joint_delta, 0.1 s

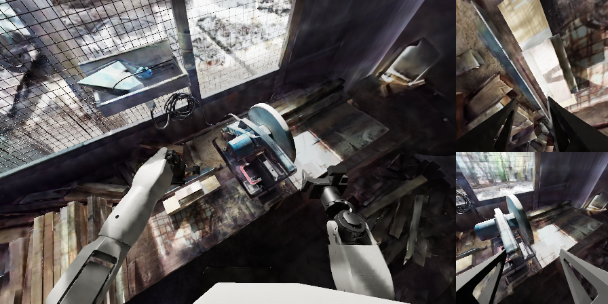R joints 30 -4 -3 127 -5 -27 1, 452 -247 360, 94 1 -35, 0 -100 -1, 89. L joints 12 29 -23 -78 -53 15 79, 529 293 126, 0 -5 -100, -100 -4 0, 52. Torso joints -65. Base. Camera 159 57 949, 54 1 -84, 0 -100 -1

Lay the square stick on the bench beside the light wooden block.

L545513458541481410502501
